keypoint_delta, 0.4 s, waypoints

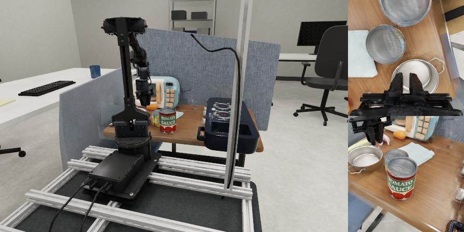R -117 250 811, 1 100 -5, -57 -4 -82, 10. Camera 346, 0 36 93, 100 1 0

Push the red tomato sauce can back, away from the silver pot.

R495508410529487549562497548
